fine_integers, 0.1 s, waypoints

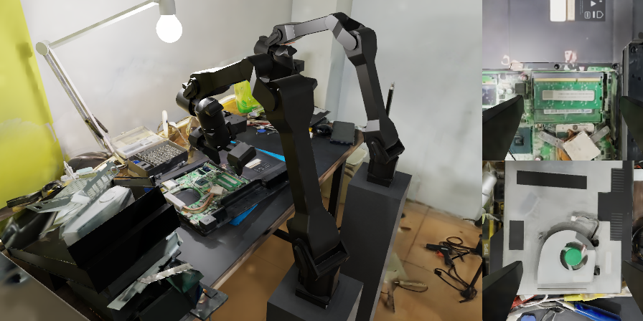R 364 -399 102, -5 -36 -93, -100 7 3, 79. L 326 46 79, -9 -30 -95, -97 23 2, 75. Camera -144 737 594, 45 -73 -51, -85 -53 0
36396,-39876,10159,19288,-20686,3392,7899,32592,4578,7865,17909,-22467,2588,7535

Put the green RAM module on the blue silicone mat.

36406,-39881,11512,19324,-20799,3373,7961,32558,4591,7880,17939,-22556,2624,7530
